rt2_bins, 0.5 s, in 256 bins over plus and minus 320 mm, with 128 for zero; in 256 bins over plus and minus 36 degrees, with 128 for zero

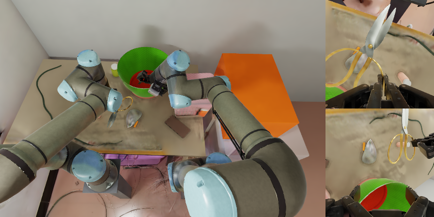R 376 45 305, 26 42 -87, 24 84 48, 88. L 334 251 230, 0 0 -100, -28 96 0, 5. Camera -173 -14 1051, 50 -2 -87, 0 -100 2

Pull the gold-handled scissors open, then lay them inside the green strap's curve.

0 111 147 118 136 144 124 0 128 128 128 128 128 128 255
